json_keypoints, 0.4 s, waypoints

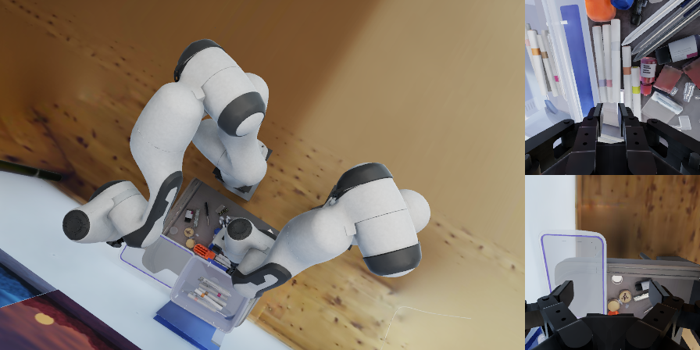R 347 -400 225, 0 0 -100, -100 1 0, 85. L 309 -37 95, 39 14 -91, -92 10 -38, 18. Camera 139 -35 1259, -14 -8 -99, -49 87 0
{"right": {"points": [347.1, -400.0, 344.6, 399.5, -400.1, 224.6, 294.9, -399.3, 224.5]}, "left": {"points": [261.8, -53.9, 204.4, 290.9, -34.7, 88.0, 326.3, -38.4, 102.6]}}

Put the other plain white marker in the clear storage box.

{"right": {"points": [347.6, -399.7, 344.2, 399.3, -400.2, 223.9, 294.3, -399.6, 224.5]}, "left": {"points": [263.3, -45.1, 187.9, 289.5, -28.9, 70.3, 325.3, -31.8, 84.2]}}
